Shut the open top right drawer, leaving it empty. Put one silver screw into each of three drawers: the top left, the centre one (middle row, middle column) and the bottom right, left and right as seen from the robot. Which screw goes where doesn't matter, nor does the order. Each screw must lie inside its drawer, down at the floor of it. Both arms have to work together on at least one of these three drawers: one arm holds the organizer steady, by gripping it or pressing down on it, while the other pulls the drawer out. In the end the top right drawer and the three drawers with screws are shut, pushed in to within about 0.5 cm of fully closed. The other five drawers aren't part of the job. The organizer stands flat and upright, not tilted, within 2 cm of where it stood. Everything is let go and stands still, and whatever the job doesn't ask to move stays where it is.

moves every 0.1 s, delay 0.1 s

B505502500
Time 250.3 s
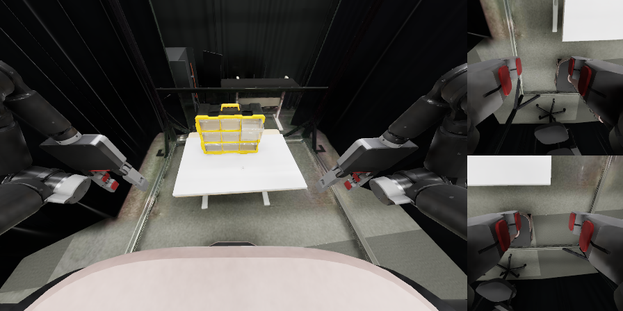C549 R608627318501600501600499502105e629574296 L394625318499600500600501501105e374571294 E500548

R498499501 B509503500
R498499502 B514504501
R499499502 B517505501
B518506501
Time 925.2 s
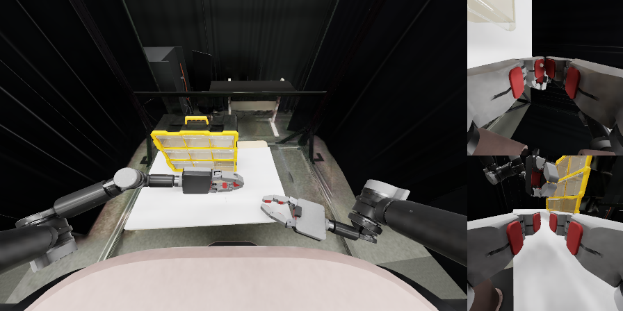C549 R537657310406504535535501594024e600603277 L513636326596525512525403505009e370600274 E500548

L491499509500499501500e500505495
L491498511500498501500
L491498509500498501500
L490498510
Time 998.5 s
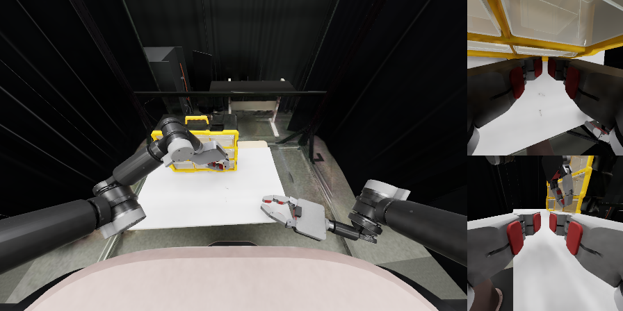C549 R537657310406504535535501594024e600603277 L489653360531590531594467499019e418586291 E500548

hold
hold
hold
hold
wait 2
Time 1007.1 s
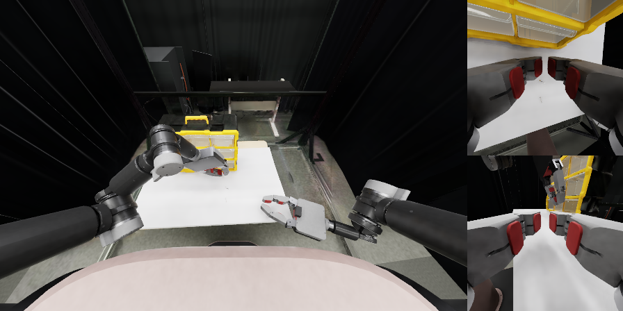C549 R537657310406504535535501594024e600603277 L488651349532590531594467499019e416593288 E500548

hold
hold
hold
hold
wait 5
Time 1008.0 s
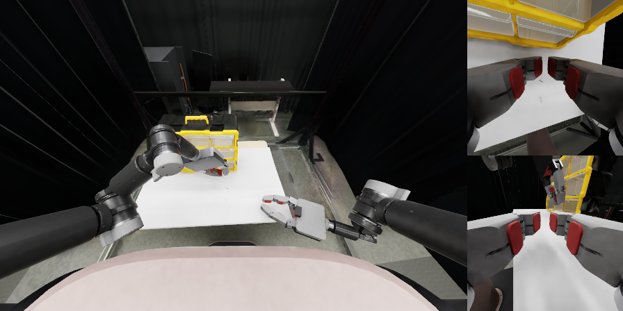C549 R537657310406504535535501594024e600603277 L488651349532590531594467499019e416593288 E500548

hold
hold
hold
hold
hold
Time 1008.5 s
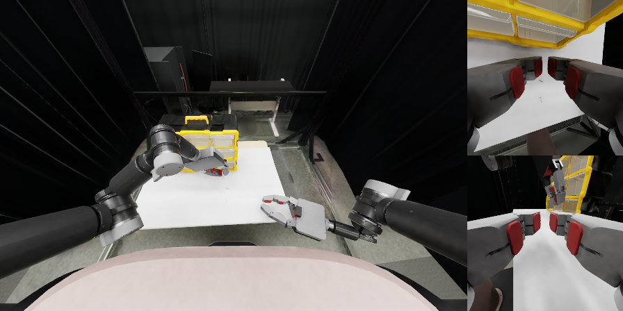C549 R537657310406504535535501594024e600603277 L488651349532590531594467499019e416593288 E500548

hold
hold
hold
hold
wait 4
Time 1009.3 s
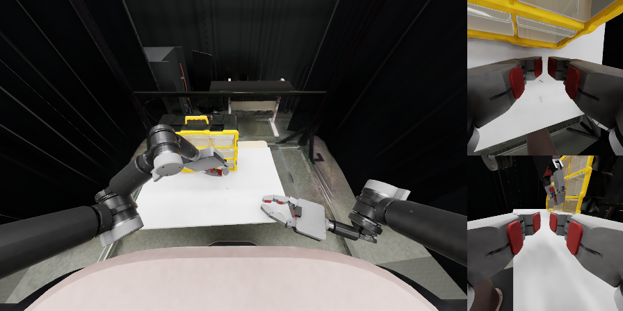C549 R537657310406504535535501594024e600603277 L488651349532590531594467499019e416593288 E500548

hold
hold
hold
hold
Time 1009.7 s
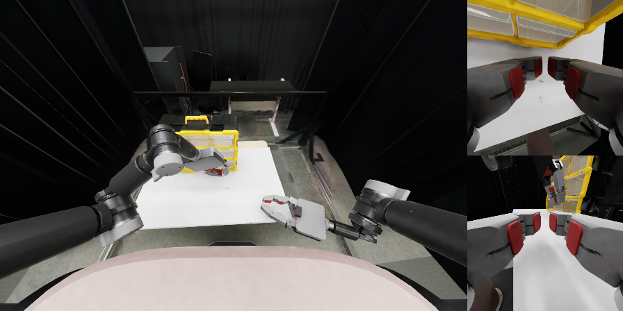C549 R537657310406504535535501594024e600603277 L488651349532590531594467499019e416593288 E500548

hold
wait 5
R500493500e502494499 L500493500e500494499
R500487500e502487499 L500486500e500487499
R500484502e503483496 L500483501e500482498
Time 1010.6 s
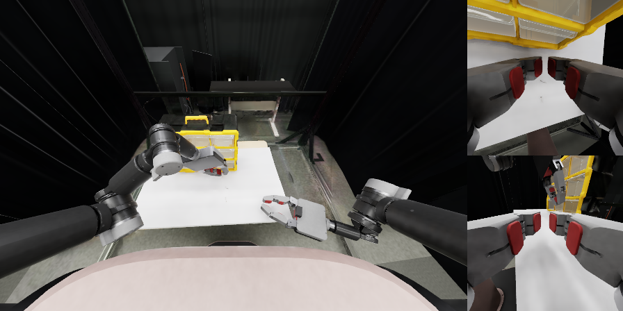C549 R537655310406504535535501594024e600601278 L487650350531590531595467499019e416591288 E500548

R500481500e502481496 L500481500e500480498
R500482501e503481493 L501482500e500480497
R500481499e503480493 L501481500e500478497
R500482499e503481495 L500481500e499480498
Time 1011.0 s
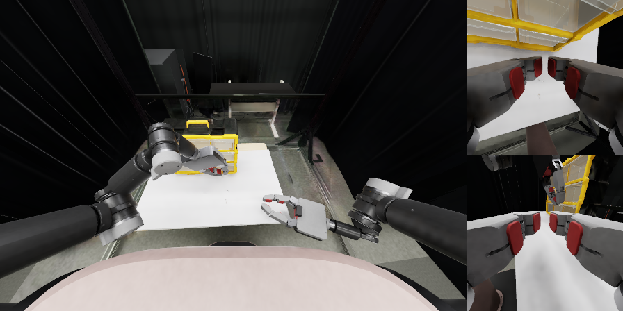C549 R536648314406504534534501594024e598594283 L485642353531590532594467500019e415584291 E500548

R500483501e504481493 L500482500e499480496
R500481500e504479492 L500481500e499478496
R500481500e503480494 L500482500e499480497
R500482501e503480492 L500483500e500480496
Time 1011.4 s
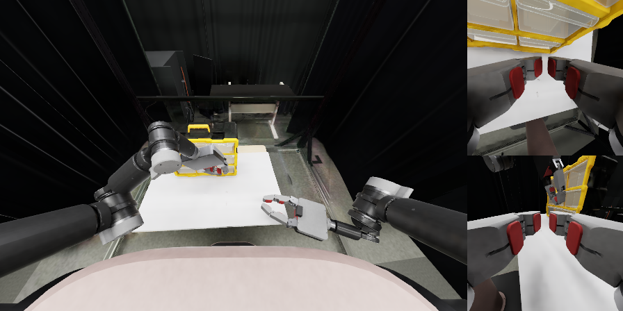C549 R533654309406504535535501594024e595600279 L483647349531590531594467499019e412590289 E500548

R500486500e503485492 L500488500e499484495
R500495499e503493493 L500494500e500492497
Re503498494 Le500497497
Re503498494 Le499497497
